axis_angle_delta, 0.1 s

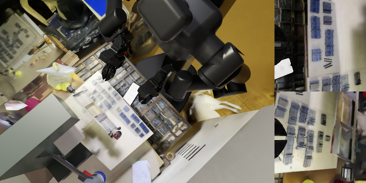R 288 -121 86, 66 12 -74, 17 -98 0, 7. L 219 85 34, 53 0 -85, 0 -100 -1, 7. Camera 385 219 1176, -15 -16 -98, -74 67 1

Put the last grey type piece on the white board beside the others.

right position: -0.2 -0.4 0.1; rotation: -0.38 0.55 -0.74 0.7; gripper: 0.7
left position: 0.0 0.0 0.0; rotation: 0.69 0.30 0.66 0.1; gripper: 0.7
